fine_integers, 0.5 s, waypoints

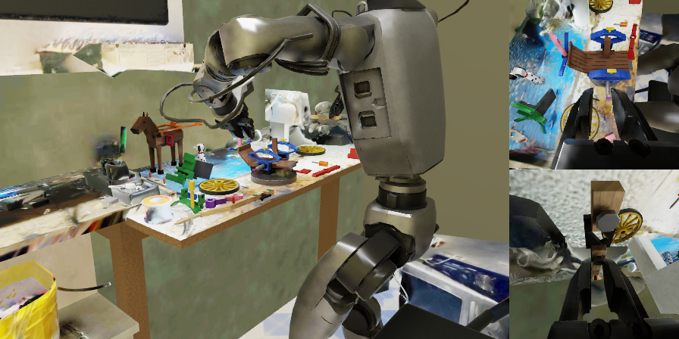R 271 -295 104, 41 27 -87, -28 95 16, 12. L 221 127 120, 15 -70 -70, -98 -21 1, 22. Camera -363 749 302, 64 -71 -29, -74 -67 0
27136,-29514,10449,-3305,26458,3147,1199,22094,12695,12005,19545,-15746,8207,2172

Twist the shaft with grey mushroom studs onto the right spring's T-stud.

26485,-14460,23237,1556,25765,3325,0,22096,12697,12005,19539,-15743,8204,2156
